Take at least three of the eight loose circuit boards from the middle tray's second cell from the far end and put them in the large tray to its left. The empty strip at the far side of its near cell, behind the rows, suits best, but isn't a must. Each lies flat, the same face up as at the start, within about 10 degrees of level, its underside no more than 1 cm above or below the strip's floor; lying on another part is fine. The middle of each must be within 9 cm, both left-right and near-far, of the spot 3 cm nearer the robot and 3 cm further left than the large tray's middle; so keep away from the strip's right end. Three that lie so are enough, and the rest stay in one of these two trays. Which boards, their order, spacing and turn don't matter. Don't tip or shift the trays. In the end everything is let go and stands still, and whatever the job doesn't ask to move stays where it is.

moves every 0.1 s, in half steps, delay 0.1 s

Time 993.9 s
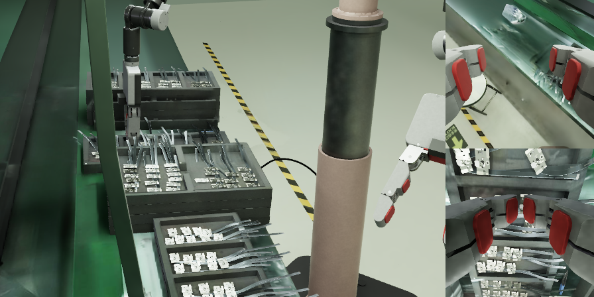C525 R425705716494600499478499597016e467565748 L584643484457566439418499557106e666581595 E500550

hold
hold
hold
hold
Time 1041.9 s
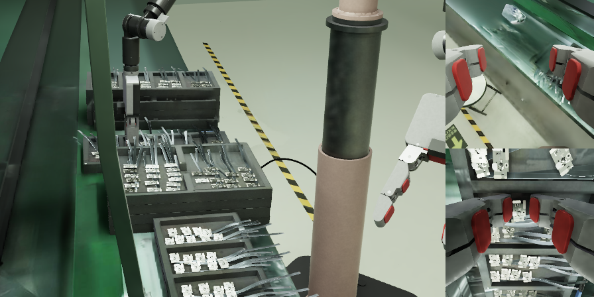C525 R425710707494600499481499598033e473572735 L583643484457566439418499557106e666581595 E500550

R500506500
R500504497
R500502497498502501495
R502502499498502501495
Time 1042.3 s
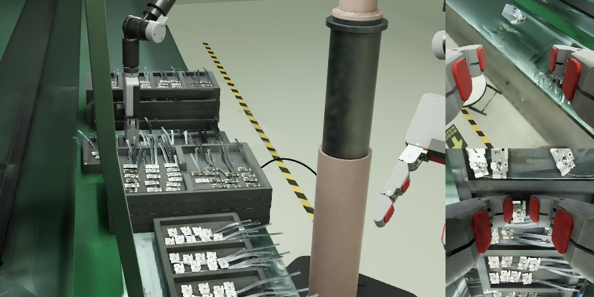C525 R425711707494600499481500598027e473572734 L583643484457566439418499557106e666581595 E500550

R503504500
hold
R500502500
hold
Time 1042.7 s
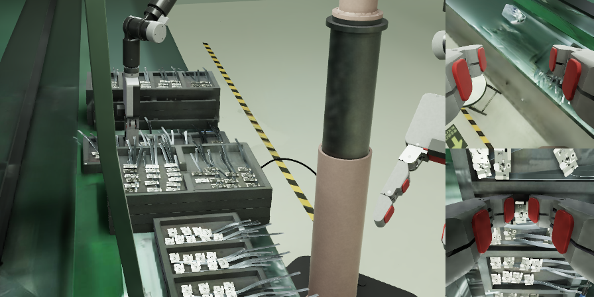C525 R425711706494600499481500598026e473573734 L583643484457566439418499557106e666581595 E500550

R500502500500500500495
R500504500500500500495
R500502500500500500496
R500500500500500500495
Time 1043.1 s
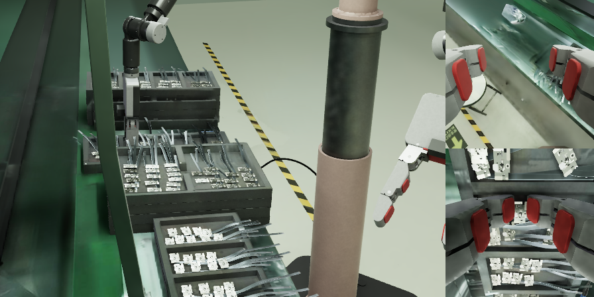C525 R425712707494600499482500598019e473573734 L583643484457566439418499557106e666581595 E500550

hold
hold
hold
hold
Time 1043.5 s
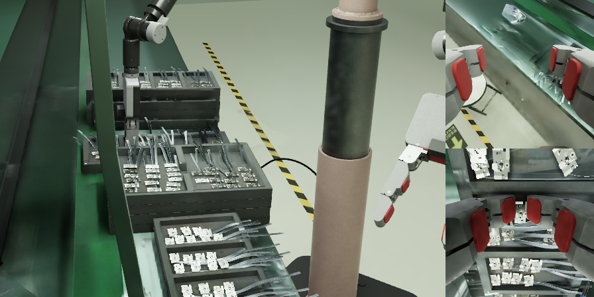C525 R425712707494600499482500598017e473573734 L583643484457566439418499557106e666581595 E500550

hold
hold
hold
hold
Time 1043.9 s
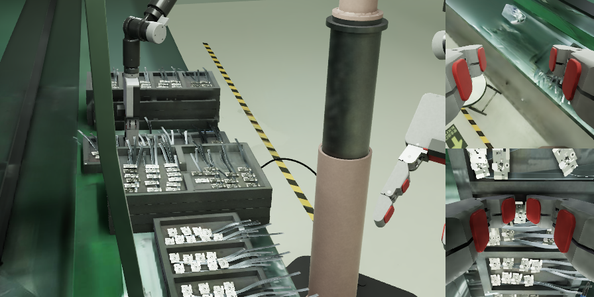C525 R425712707494600499482500598016e473573734 L583643484457566439418499557106e666581595 E500550

hold
hold
hold
hold
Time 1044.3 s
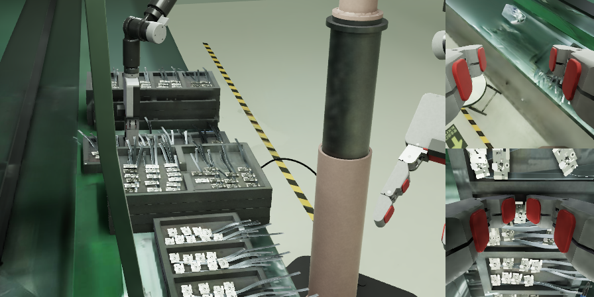C525 R425712707494600499482500598016e473573734 L583643484457566439418499557106e666581595 E500550

hold
hold
hold
hold
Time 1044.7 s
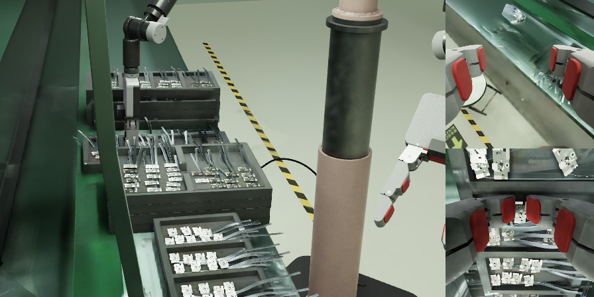C525 R425712707494600499482500598016e473573734 L583643484457566439418499557106e666581595 E500550

hold
hold
hold
hold
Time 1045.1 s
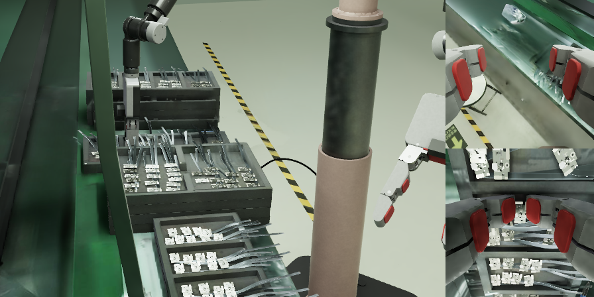C525 R425712707494600499482500598016e473573734 L583643484457566439418499557106e666581595 E500550

hold
hold
hold
hold
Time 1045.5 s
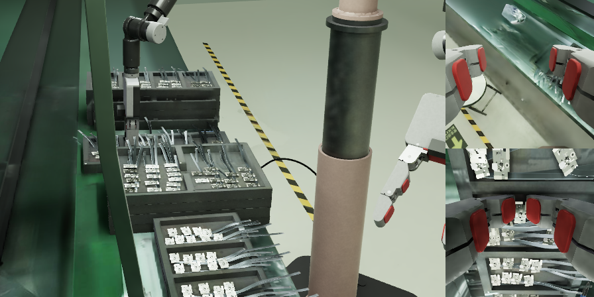C525 R425712707494600499482500598016e473573734 L583643484457566439418499557106e666581595 E500550

hold
hold
hold
hold
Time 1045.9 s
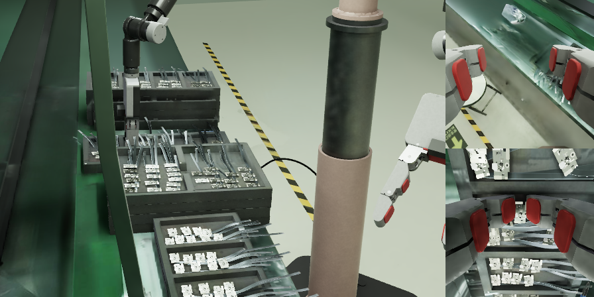C525 R425712707494600499482500598016e473573734 L583643484457566439418499557106e666581595 E500550

hold
hold
hold
hold
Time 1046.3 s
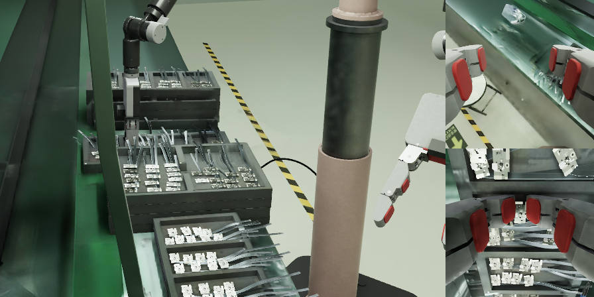C525 R425712707494600499482500598016e473573734 L583643484457566439418499557106e666581595 E500550

hold
hold
hold
hold
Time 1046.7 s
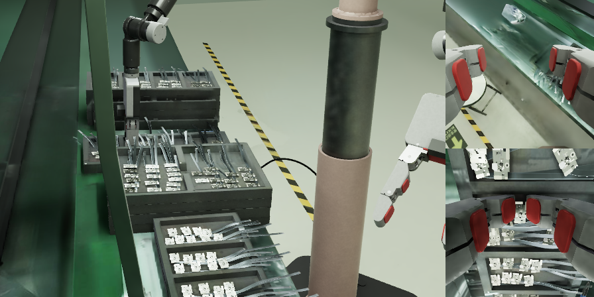C525 R425712707494600499482500598016e473573734 L583643484457566439418499557106e666581595 E500550

hold
hold
hold
hold
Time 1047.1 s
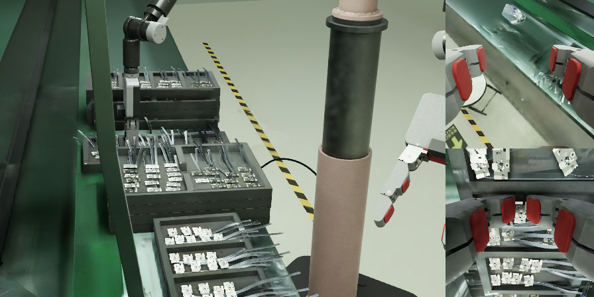C525 R425712707494600499482500598016e473573734 L583643484457566439418499557106e666581595 E500550

hold
hold
hold
hold
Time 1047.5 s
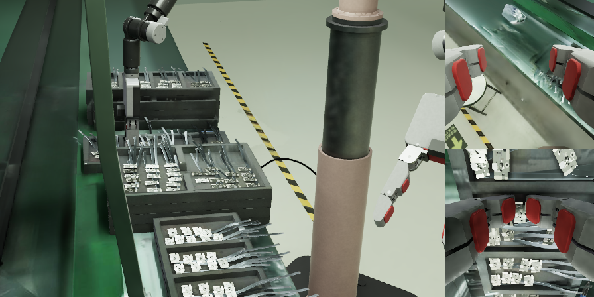C525 R425712707494600499482500598016e473573734 L583643484457566439418499557106e666581595 E500550

R502498499
R500496500
R500496500
R500494500
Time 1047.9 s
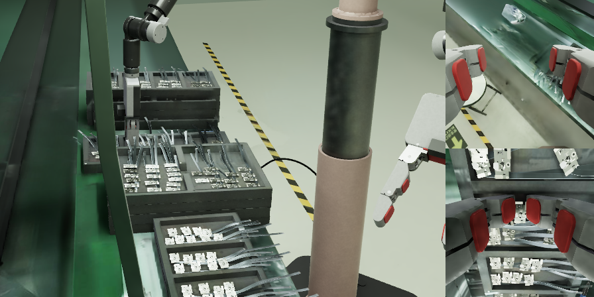C525 R425711706494600499482500598016e473573734 L583643484457566439418499557106e666581595 E500550

R500488500
R500482500
R500476500
R500474500
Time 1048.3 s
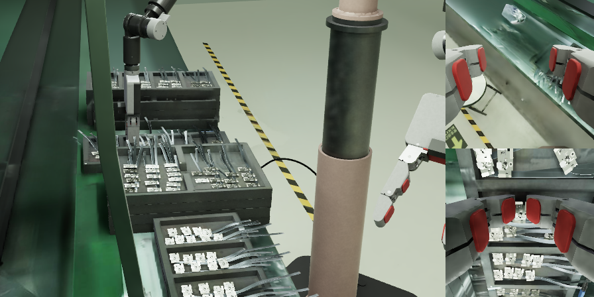C525 R426709706494600498482501598016e474573736 L583643484457566439418499557106e666581595 E500550

R500478500
R498490501
hold
hold
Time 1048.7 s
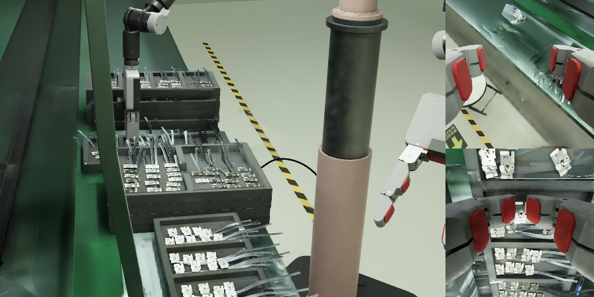C525 R426705706494600498482501598016e474572739 L583643484457566439418499557106e666581595 E500550

hold
hold
hold
hold
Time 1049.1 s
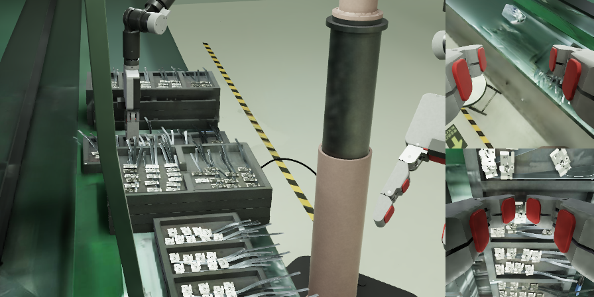C525 R426705706494600498482501598016e474572739 L583643484457566439418499557106e666581595 E500550

hold
hold
hold
hold
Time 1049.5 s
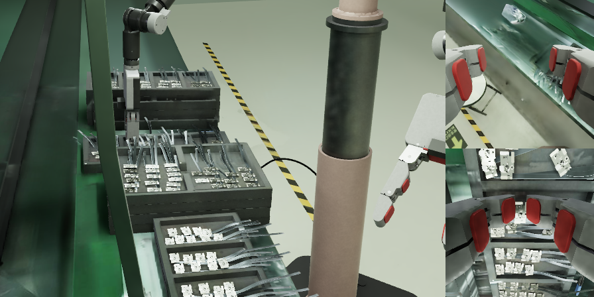C525 R426705706494600498482501598016e474572739 L583643484457566439418499557106e666581595 E500550

hold
hold
hold
hold
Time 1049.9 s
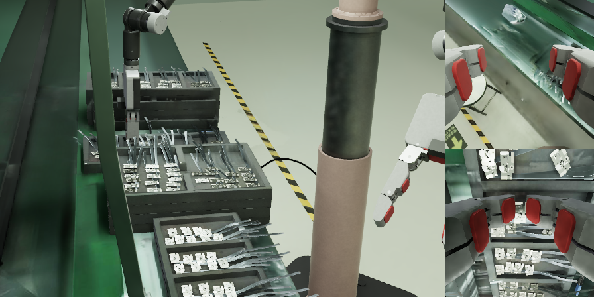C525 R426705706494600498482501598016e474572739 L583643484457566439418499557106e666581595 E500550

hold
hold
hold
hold
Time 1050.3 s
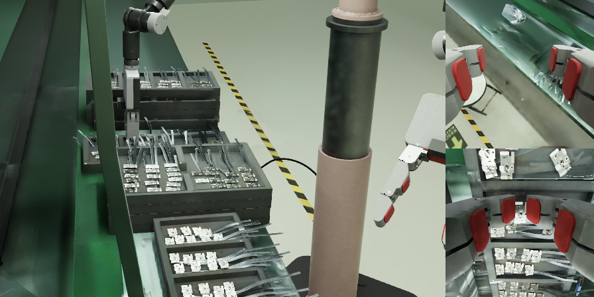C525 R426705706494600498482501598016e474572739 L583643484457566439418499557106e666581595 E500550

hold
hold
hold
hold
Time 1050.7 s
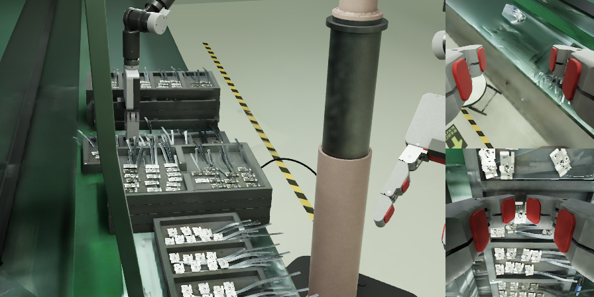C525 R426705706494600498482501598016e474572739 L583643484457566439418499557106e666581595 E500550

hold
hold
hold
hold
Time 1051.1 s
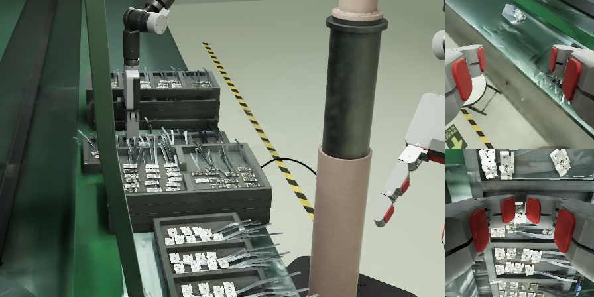C525 R426705706494600498482501598016e474572739 L583643484457566439418499557106e666581595 E500550

hold
hold
hold
hold
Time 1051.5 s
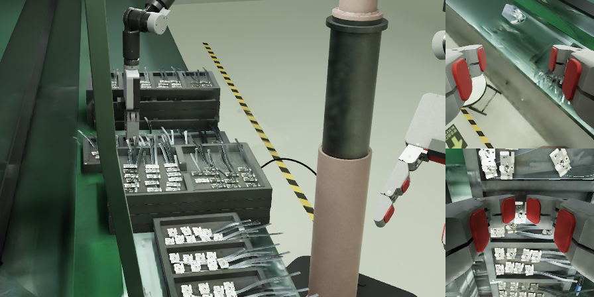C525 R426705706494600498482501598016e474572739 L583643484457566439418499557106e666581595 E500550

hold
hold
hold
hold
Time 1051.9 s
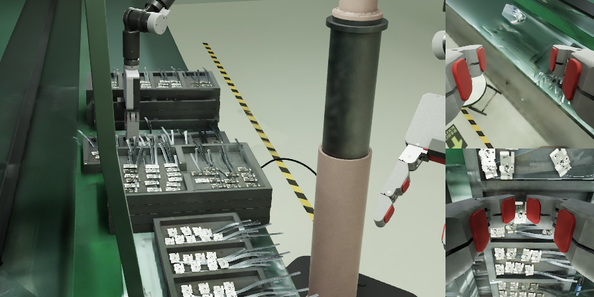C525 R426705706494600498482501598016e474572739 L583643484457566439418499557106e666581595 E500550

hold
hold
hold
hold
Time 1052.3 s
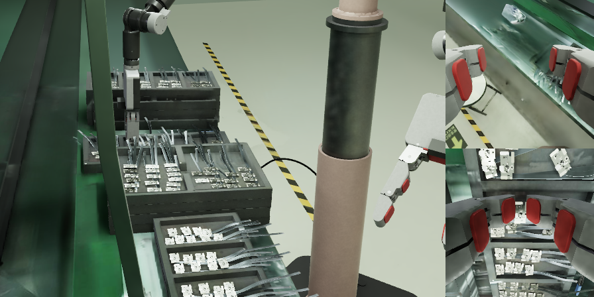C525 R426705706494600498482501598016e474572739 L583643484457566439418499557106e666581595 E500550

hold
hold
hold
hold
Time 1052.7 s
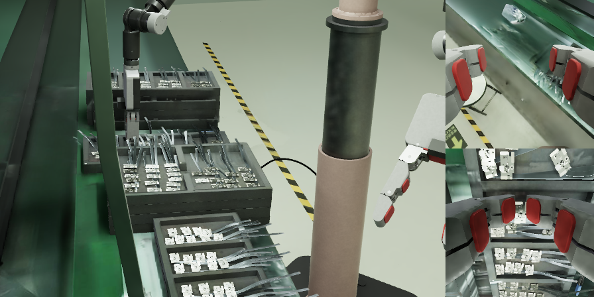C525 R426705706494600498482501598016e474572739 L583643484457566439418499557106e666581595 E500550

R508498494e503502498
R524490478500496497500e509506496
R543480460501490494500e517510493
R557468446499490496500e526516492
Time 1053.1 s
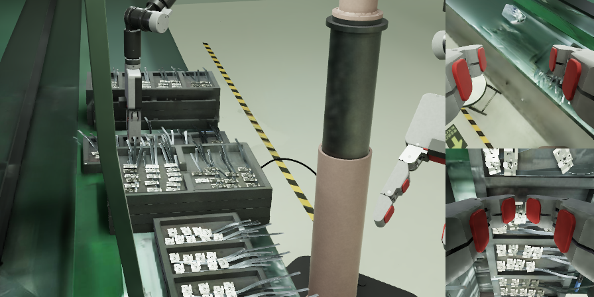C525 R429703704495600499480500598016e476573739 L583643484457566439418499557106e666581595 E500550

R561454438499490496500e534518493
R562442442500492497500e538520488
R554432448e544520489
R547426460e544518489
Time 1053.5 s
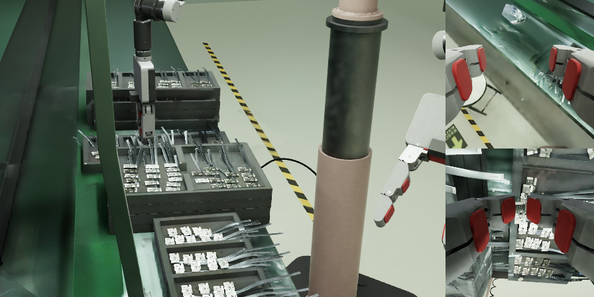C525 R441692692498600500473500596016e483577737 L584643484457566439418499557106e666581595 E500550

R537422472498502504500e542516490
R530426484499506506500e541514493
R527438496500508503500e533510492
R517454500498506501500e524508493
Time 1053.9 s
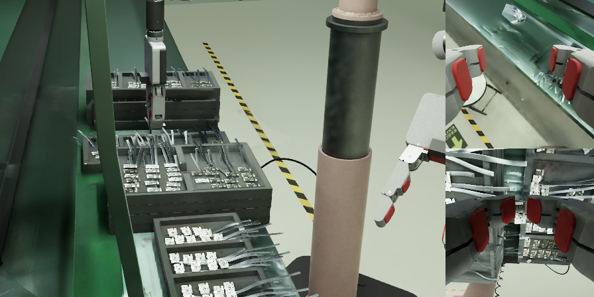C525 R449677687495600500476499597016e491580734 L584643484457566439418499557106e666581595 E500550

R510474500e515504497
R504490499e506502498
hold
hold
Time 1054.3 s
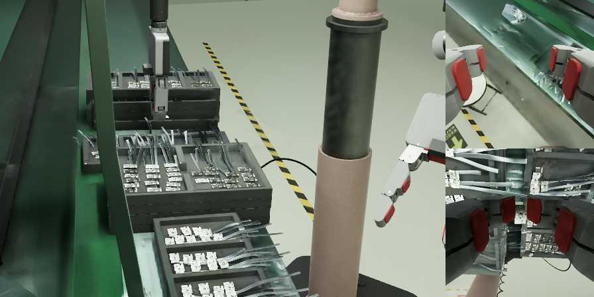C525 R451672687495600499478500598016e494581733 L584643484457566439418499557106e666581595 E500550

hold
hold
hold
hold
